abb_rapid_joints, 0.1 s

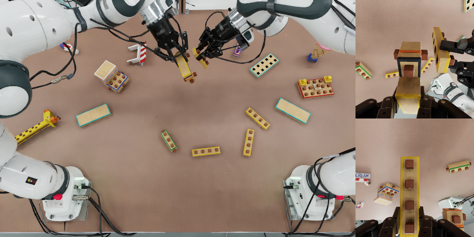R joints 12 15 20 -109 51 123 79, 469 -49 283, -24 70 -68, -96 -27 6, 32. L joints -19 20 -21 -94 -35 107 -35, 416 18 314, -43 -50 -75, 27 -86 43, 32. Camera -89 23 1038, 35 1 -94, 0 -100 -1
T_ROB_R: MoveAbsJ [12.1,15.1,20.4,-108.6,50.7,123.4,78.9], vmax, fine, tool0;
T_ROB_R: g_MoveTo 31.7;
T_ROB_L: MoveAbsJ [-19.0,20.5,-21.0,-94.2,-35.1,107.4,-35.4], vmax, fine, tool0;
T_ROB_L: g_MoveTo 31.8;

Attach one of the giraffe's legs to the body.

T_ROB_R: MoveAbsJ [12.1,17.0,20.9,-107.1,52.0,123.7,78.2], vmax, fine, tool0;
T_ROB_R: g_MoveTo 0.0;
T_ROB_L: g_MoveTo 0.3;
